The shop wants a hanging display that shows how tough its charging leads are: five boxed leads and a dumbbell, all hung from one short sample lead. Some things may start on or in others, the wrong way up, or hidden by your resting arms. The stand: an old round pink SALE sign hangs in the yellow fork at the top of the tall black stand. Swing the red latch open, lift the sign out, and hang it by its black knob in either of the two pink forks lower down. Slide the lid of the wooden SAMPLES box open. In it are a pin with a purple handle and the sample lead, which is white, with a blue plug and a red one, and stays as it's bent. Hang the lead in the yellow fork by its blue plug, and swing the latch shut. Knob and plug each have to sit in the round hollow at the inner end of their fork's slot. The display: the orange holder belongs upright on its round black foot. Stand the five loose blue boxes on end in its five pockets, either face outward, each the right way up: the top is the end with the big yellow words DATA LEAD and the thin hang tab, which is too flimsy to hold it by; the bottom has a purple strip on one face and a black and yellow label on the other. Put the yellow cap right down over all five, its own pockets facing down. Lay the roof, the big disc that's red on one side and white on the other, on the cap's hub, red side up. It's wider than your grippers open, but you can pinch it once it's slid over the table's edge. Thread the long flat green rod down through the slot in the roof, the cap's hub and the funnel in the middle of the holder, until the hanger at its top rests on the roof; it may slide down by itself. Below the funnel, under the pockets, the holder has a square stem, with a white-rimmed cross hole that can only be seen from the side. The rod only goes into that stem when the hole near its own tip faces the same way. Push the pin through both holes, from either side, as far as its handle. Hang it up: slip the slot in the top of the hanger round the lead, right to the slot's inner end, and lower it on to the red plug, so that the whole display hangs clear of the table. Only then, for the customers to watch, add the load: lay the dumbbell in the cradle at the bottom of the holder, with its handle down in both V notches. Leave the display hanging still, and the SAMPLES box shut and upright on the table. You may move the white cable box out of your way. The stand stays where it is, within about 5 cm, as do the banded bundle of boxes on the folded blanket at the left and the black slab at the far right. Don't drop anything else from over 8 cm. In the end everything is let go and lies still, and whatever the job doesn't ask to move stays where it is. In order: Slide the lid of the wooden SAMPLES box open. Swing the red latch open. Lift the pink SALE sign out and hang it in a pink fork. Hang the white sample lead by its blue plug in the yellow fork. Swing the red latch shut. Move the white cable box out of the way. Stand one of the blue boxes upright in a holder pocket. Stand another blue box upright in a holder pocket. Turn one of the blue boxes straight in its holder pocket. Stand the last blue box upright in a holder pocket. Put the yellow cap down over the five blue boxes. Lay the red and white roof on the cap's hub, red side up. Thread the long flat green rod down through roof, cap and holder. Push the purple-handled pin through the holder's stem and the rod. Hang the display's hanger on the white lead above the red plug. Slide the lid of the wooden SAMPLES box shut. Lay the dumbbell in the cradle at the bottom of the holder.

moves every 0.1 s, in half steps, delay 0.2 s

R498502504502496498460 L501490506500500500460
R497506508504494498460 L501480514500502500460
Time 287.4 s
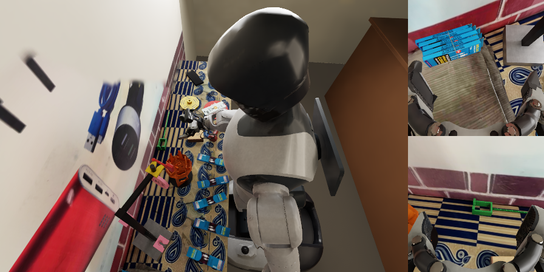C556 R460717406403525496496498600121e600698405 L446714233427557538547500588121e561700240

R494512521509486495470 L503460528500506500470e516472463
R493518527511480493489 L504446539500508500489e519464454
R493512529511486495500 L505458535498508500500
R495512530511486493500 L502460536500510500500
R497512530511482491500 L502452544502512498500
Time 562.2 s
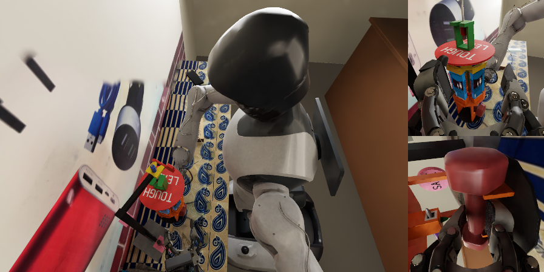C556 R458750311483530406507595529034e494676423 L477671280472485595596500528068e559638205

R503504514
R504502519
R507498531
R508498539
R510492555
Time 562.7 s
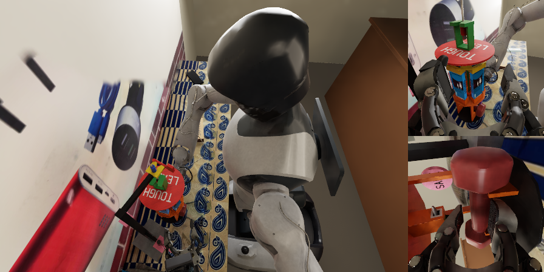C556 R458749314483530406507595529035e495675425 L477671280472485595596500528068e559638205

R512490564
R509500553
R509506547e522496536
R512504541e525498535
R508504541
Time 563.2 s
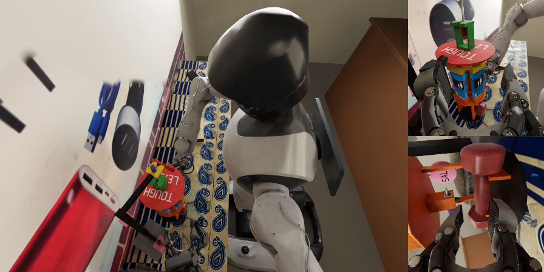C556 R460745324483529406505596529035e498671433 L477671280472485595596500528068e559638205

R509506533
R507506529
R508508525
R508510525
R510508523
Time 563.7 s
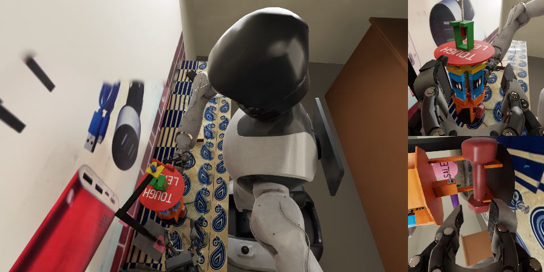C556 R461744330482529406506596528035e501670439 L477671280472485595596500528068e559638205

R508508523
R508510521
R507512515
R507514511
R507512509
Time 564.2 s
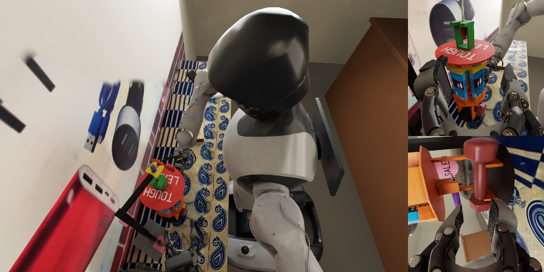C556 R461743333482529406506596528035e502669441 L477671280472485595596500528068e559638205

R505512509
R505514509
R505514507
R505514507
R505514509
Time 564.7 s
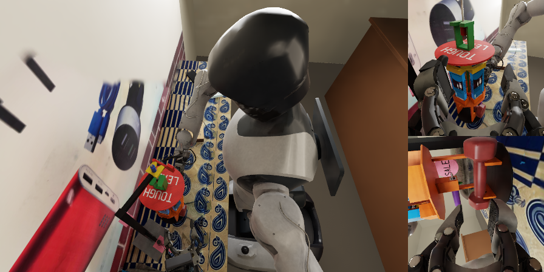C556 R462743333482529406506596528035e502669441 L477671280472485595596500528068e559638205

R505514509
R505514507
R505514507
R505514509
R505514509
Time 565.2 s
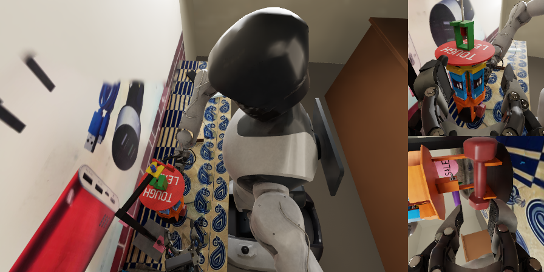C556 R462743333482529406506596528035e502669441 L477671280472485595596500528068e559638205

R505514507
R505514507
R505514509
R505514509
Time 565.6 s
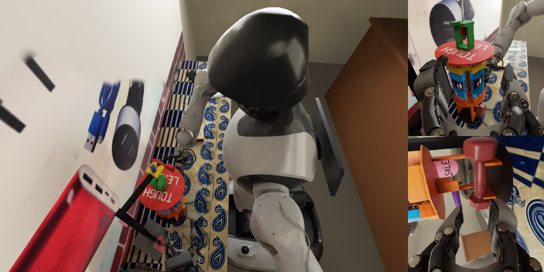C556 R462743333482529406506596528035e502669441 L477671280472485595596500528068e559638205

R505514507
R505514507
R505514509
R505514509
R505514507
R505514507
done
